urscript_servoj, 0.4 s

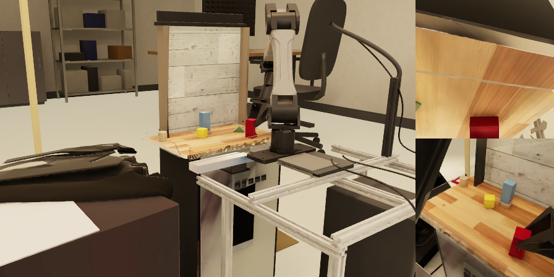R joints -39 120 78 -74 -17 32, 232 -96 48, -14 49 -86, -97 -26 1, 26. Camera -720 754 324, 79 -56 -25, -58 -82 1
servoj([-0.6808, 2.0872, 1.3593, -1.2865, -0.2964, 0.5597])
rq_move(164)

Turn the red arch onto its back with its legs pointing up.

servoj([-0.6552, 2.0049, 1.3562, -1.2846, -0.2437, 0.6106])
rq_move(255)
